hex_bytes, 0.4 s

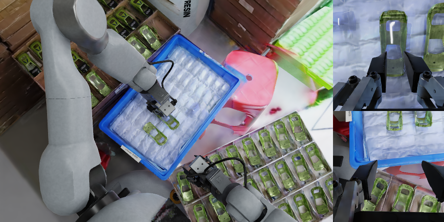R 85 1020 58, -42 81 42, 71 0 71, 59. L -6 1100 259, 25 94 -22, -70 3 -71, 24. Camera 1244, 0 97 24, 100 0 0

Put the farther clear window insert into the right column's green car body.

80080080080080080060C7F87E89A67917FD7F6DCD
